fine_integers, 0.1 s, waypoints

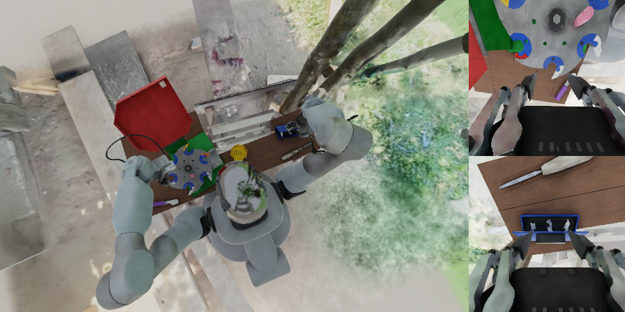R 258 -425 512, 1 0 -100, 17 99 0, 70. L 254 299 605, 0 0 -100, -98 -18 0, 59. Camera 51 23 1626, 17 -7 -98, -37 -93 0
25817,-42485,51195,2708,31170,28,6978,25373,29938,60457,24063,-20125,32,5914

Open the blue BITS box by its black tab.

24747,-42282,51177,2746,31242,-13,6988,25313,29914,60447,24067,-20131,49,5996
